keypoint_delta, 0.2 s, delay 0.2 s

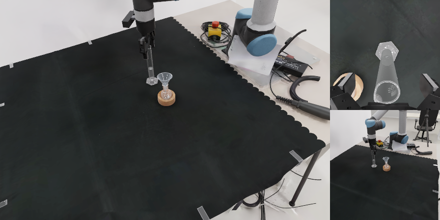R -95 547 815, 0 100 0, 25 0 97, 85. Camera 720, -3 76 65, 100 5 0

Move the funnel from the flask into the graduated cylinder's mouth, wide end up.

R536435441500496497498502489
